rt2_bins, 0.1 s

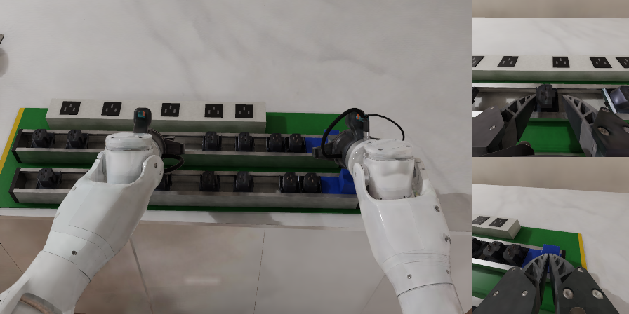R 656 -234 89, 79 13 -60, 15 -99 -1, 0. L 669 151 57, 75 -1 -67, -2 -100 -1, 41. Camera -4 -1 884, 61 -2 -79, -2 -100 2

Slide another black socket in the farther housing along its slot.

0 128 128 128 128 127 129 255 128 120 128 128 128 128 122
